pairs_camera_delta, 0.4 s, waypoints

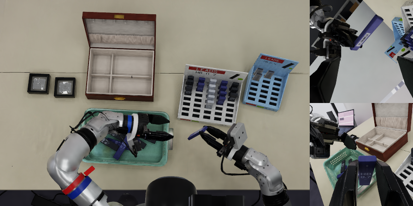R 140 80 1180, -81 -51 29, 58 -61 54, 19. L 36 73 1188, 97 13 22, -12 -53 84, 69. Camera 1367, 0 -28 -96

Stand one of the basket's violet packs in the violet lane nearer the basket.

R: position x=+0 y=-39 z=+20 rotation rx=-2.2 ry=+11.9 rz=+14.3 grip=-13 | L: position x=-20 y=+13 z=+15 rotation rx=-23.1 ry=-14.2 rz=-23.1 grip=+1
